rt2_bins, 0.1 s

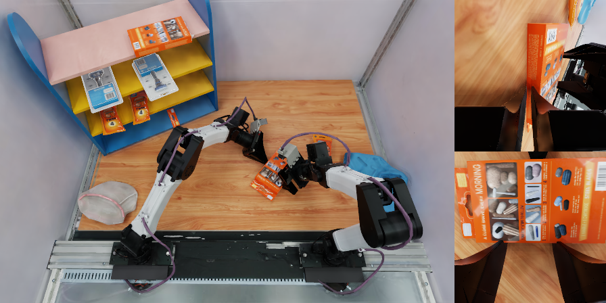R 265 -196 21, 36 52 -77, 78 -62 -5, 71. L 353 -113 14, -21 -84 -50, -31 -43 85, 6. Camera -159 2 961, 50 3 -86, 1 -100 -3

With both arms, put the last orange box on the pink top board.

0 126 126 129 128 129 128 56 131 132 133 122 133 128 122
